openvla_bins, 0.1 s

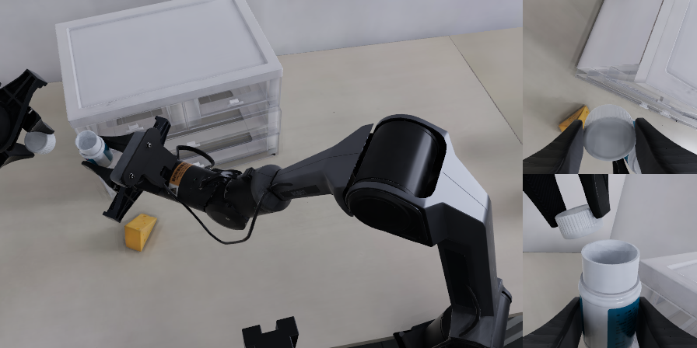R -240 -29 648, -92 -29 27, 38 -87 33, 36. L -309 -48 591, 15 10 98, 64 -77 -2, 34. Camera 730, 0 -57 -82

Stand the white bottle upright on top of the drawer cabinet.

139 109 124 123 134 135 0 128 128 128 128 128 128 0
